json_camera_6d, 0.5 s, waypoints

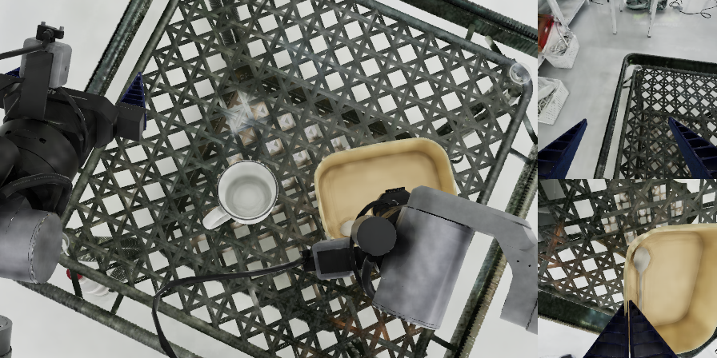R 158 72 1039, -2 4 100, -19 -98 3, 4. L -201 -128 949, 21 -68 70, 97 24 -6, 103. Camera 1118, 0 -18 -98
{"right": {"position": [0.158, 0.072, 1.039], "rotation": [-0.982, 0.186, -0.027, -0.187, -0.982, 0.033], "gripper": 0.004}, "left": {"position": [-0.201, -0.128, 0.949], "rotation": [0.127, -0.693, -0.709, 0.970, 0.237, -0.058], "gripper": 0.103}}

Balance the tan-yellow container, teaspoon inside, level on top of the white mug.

{"right": {"position": [0.104, 0.058, 0.988], "rotation": [-0.961, 0.271, -0.050, -0.272, -0.962, 0.014], "gripper": 0.000}, "left": {"position": [-0.201, -0.128, 0.949], "rotation": [0.127, -0.693, -0.709, 0.970, 0.237, -0.058], "gripper": 0.103}}
